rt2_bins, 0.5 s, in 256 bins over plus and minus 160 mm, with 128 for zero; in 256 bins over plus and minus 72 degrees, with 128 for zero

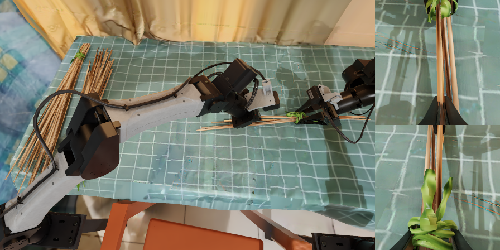R 352 -304 36, -11 76 -64, 99 14 -1, 29. L 343 -176 43, 6 -75 -66, -100 -9 1, 5. Camera 54 3 557, 44 6 -90, 7 -100 -3

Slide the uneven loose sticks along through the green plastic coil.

0 128 128 128 128 128 128 208 125 161 126 128 128 128 255
